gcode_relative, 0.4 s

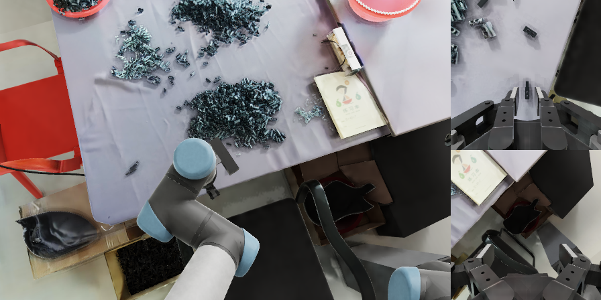R 320 -391 301, -3 -1 -100, -66 -75 2, 85. L 443 126 32, 0 1 -100, -95 -31 -1, 22. Camera 316 99 834, 23 -6 -97, -26 -96 0

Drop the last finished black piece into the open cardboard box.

T2 G91 G1 X0.4 Y0.2 Z-4.4 A0.0 B0.0 C0.0 S22.0
